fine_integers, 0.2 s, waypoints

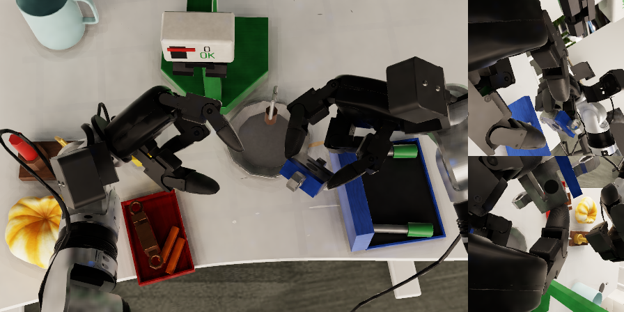R 252 -64 188, -63 72 -30, 77 64 -5, 42, tips 2 56 133, -1 109 128, -44 44 62. L 263 31 212, -58 -78 -24, -57 60 -57, 39, tips 15 -57 131, 14 -102 134, -33 -36 59. Camera 65 55 777, 34 -6 -94, -18 -98 0
25205,-6420,18796,-8417,-17163,-5469,4203,164,5628,13251,-69,10923,12764,-4359,4438,6212,26283,3070,21195,2990,-19296,10757,3928,1498,-5690,13130,1410,-10214,13414,-3275,-3633,5889

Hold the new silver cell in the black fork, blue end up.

24696,-4606,19123,-7337,-16970,-5600,0,166,5637,13250,-69,10925,12764,-4359,4439,6204,26280,3079,21203,2990,-19296,10756,4445,1502,-5706,13128,1413,-10202,13412,-3275,-3633,5888
